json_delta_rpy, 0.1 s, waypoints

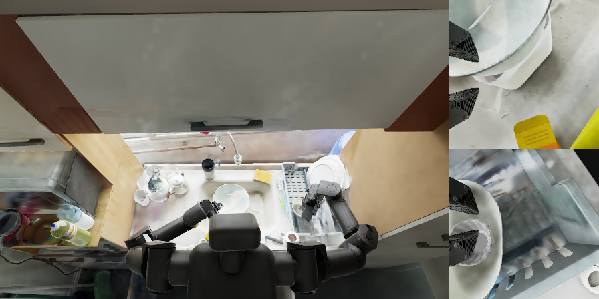R 346 -455 167, -7 -14 -99, 46 87 -16, 24. L 366 74 153, 30 -14 -94, -52 81 -28, 38. Camera -87 10 1509, 54 1 -84, 0 -100 -1

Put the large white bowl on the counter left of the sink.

{"right": {"position": {"x": 0.9, "y": 0.4, "z": -0.2}, "rotation": {"roll": -0.3, "pitch": 0.2, "yaw": 0.0}, "grip": 0.16}, "left": {"position": {"x": -0.1, "y": -0.2, "z": 0.3}, "rotation": {"roll": 0.0, "pitch": -0.1, "yaw": -0.1}, "grip": 0.30}}
